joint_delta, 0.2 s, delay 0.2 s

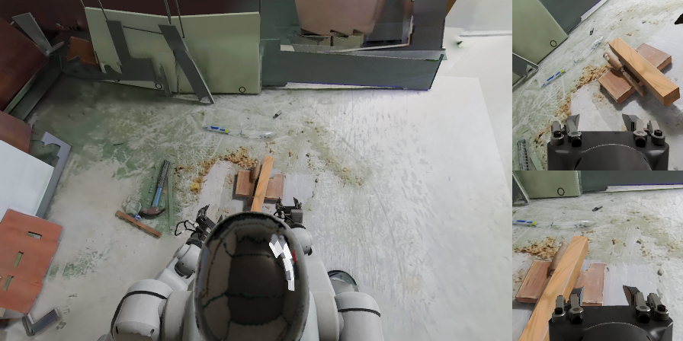R joints -72 82 12 98 16 -33 17, 478 -122 173, 76 7 -65, 7 -100 -3, 57. L joints 86 -62 -10 -113 12 33 -1, 396 162 214, 77 -13 -63, -49 -76 -44, 63. Camera -11 1 1506, 42 1 -91, 5 -100 2

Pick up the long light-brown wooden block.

R730591351273774487829499 L352542621559645566606499
